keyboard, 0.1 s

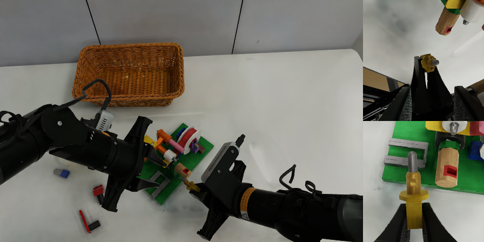R 34 592 188, -64 67 38, 50 -1 87, 9. L -50 511 198, 59 81 4, 35 -30 89, 33. Camera 684, 0 85 52, 100 0 0

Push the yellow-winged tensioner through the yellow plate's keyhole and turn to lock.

R> a3 r2 i2 q1 x9
